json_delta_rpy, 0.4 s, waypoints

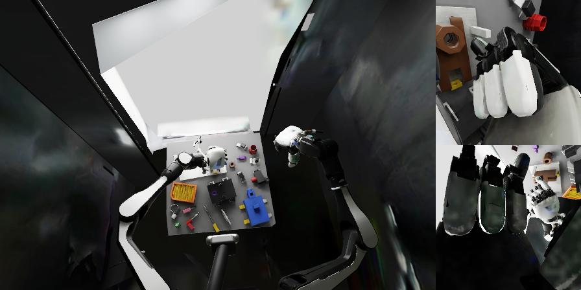R 481 -273 197, -40 46 -79, -90 -37 23, 69, tips 45 116 73, 50 24 82, 23 78 2, 36 76 -13, 48 75 -28. L 548 36 50, 7 0 -100, 12 -99 1, 38, tips 30 -108 66, 35 -48 72, 9 -85 -1, 27 -83 -16, 40 -82 -29. Camera 74 8 1189, 43 0 -90, -4 -100 -2

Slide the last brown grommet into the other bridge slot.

{"right": {"position": {"x": 0.2, "y": -1.0, "z": 0.1}, "rotation": {"roll": -0.1, "pitch": 0.1, "yaw": -0.2}, "grip": 0.77, "thumb": {"thumb_x": 0.1, "thumb_y": -0.6, "thumb_z": 0.0}, "index": {"index_x": 0.1, "index_y": 0.7, "index_z": -0.1}}, "left": {"position": {"x": 3.1, "y": 2.4, "z": 28.1}, "rotation": {"roll": 0.1, "pitch": -1.3, "yaw": 0.5}, "grip": 0.45, "thumb": {"thumb_x": 0.0, "thumb_y": 0.5, "thumb_z": -0.1}, "index": {"index_x": 0.0, "index_y": -1.1, "index_z": -0.3}}}
